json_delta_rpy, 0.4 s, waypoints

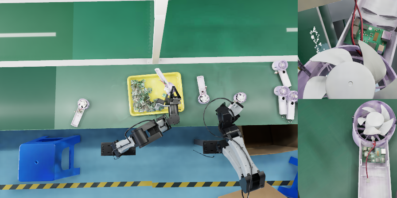R 229 -344 104, 61 -42 -67, -60 -80 -4, 72. L 336 -11 132, 100 5 4, -3 -22 97, 63. Camera 99 128 1475, 14 -1 -99, -2 -100 0

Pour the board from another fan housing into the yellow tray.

{"right": {"position": {"x": -16.3, "y": -19.1, "z": -13.6}, "rotation": {"roll": -0.3, "pitch": 3.5, "yaw": -2.9}, "grip": 0.73}, "left": {"position": {"x": 1.6, "y": -8.4, "z": -15.0}, "rotation": {"roll": -0.5, "pitch": -0.3, "yaw": 3.0}, "grip": 0.51}}
